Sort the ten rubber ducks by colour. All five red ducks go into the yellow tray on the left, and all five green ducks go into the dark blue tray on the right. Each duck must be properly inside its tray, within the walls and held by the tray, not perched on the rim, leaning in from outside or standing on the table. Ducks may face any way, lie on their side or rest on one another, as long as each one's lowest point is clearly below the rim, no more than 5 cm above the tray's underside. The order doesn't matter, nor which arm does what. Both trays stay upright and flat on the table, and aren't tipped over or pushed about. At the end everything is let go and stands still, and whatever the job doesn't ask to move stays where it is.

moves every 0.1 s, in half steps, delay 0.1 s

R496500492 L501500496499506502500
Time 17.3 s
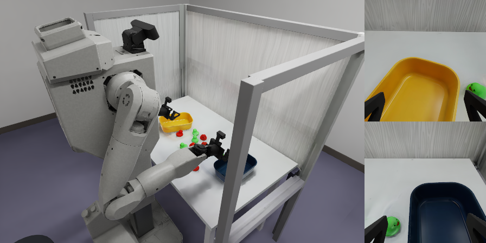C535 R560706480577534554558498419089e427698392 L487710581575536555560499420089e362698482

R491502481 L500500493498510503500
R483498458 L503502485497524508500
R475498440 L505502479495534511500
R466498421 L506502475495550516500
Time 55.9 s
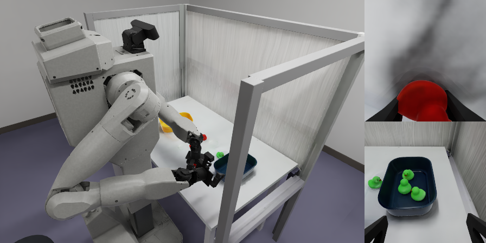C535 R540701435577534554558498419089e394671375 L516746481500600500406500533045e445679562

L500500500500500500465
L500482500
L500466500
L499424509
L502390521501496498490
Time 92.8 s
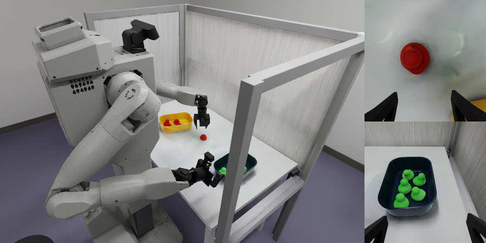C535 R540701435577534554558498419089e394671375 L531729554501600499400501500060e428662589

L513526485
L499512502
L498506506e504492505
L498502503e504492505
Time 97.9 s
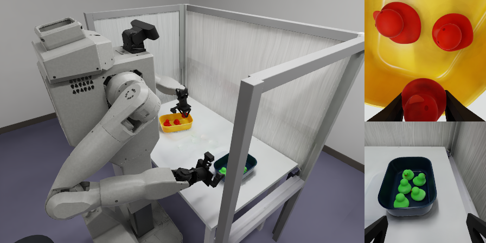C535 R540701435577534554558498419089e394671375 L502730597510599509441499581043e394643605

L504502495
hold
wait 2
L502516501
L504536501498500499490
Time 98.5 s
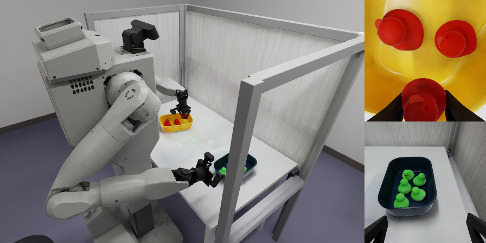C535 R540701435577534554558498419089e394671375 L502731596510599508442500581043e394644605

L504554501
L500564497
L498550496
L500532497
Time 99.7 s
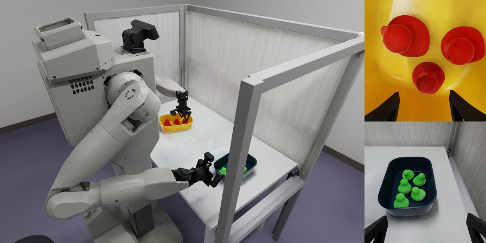C535 R540701435577534554558498419089e394671375 L502731594510599506442501581062e395642606

L517422473501500498521
L531442451
L537466445
L538478444
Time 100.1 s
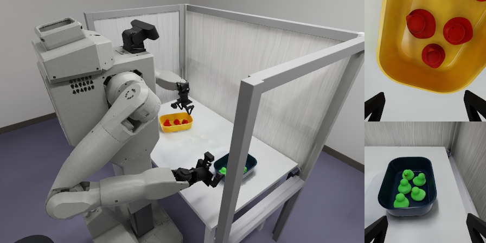C535 R540701435577534554558498419089e394671375 L505716590510599507441500581089e396637607

L526486464
L517490480
L507492493
L503494500
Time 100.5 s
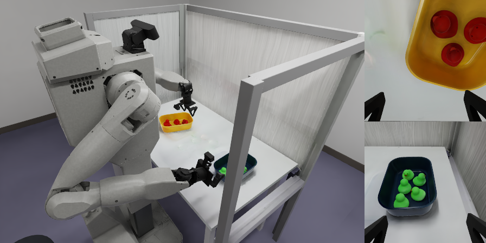C535 R540701435577534554558498419089e394671375 L509715583510599506442501581089e401638607

L500496500
L500496500
L500496500
hold
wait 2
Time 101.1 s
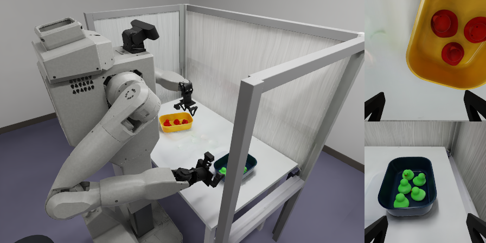C535 R540701435577534554558498419089e394671375 L509714583510599507442501581089e401638607

hold
hold
hold
hold
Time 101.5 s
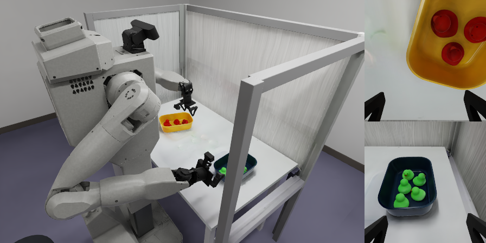C535 R540701435577534554558498419089e394671375 L509714583510599507442501581089e401638607

hold
hold
hold
hold
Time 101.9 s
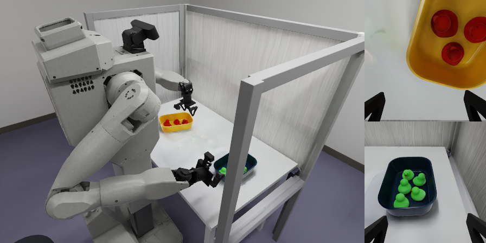C535 R540701435577534554558498419089e394671375 L509714583510599507442501581089e401638607

hold
hold
hold
hold
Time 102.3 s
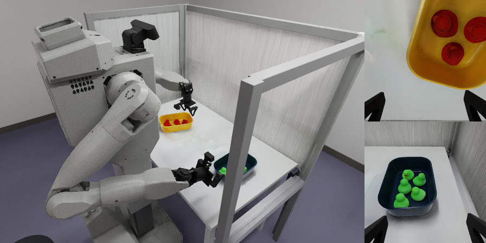C535 R540701435577534554558498419089e394671375 L509714583510599507442501581089e401638607

done
